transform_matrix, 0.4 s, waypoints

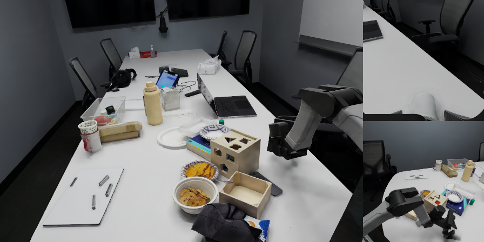R 438 -361 27, 28 -91 -31, -96 -28 -4, 67. Camera 82 549 618, 67 -61 -42, -70 -71 -8
matrix: 0.053 -0.958 0.280 0.438 -0.313 -0.283 -0.907 -0.361 0.948 -0.039 -0.315 0.027; gripper: 0.067

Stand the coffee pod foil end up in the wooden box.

matrix: 0.063 -0.957 0.283 0.437 -0.313 -0.288 -0.905 -0.360 0.948 -0.031 -0.318 0.027; gripper: 0.035
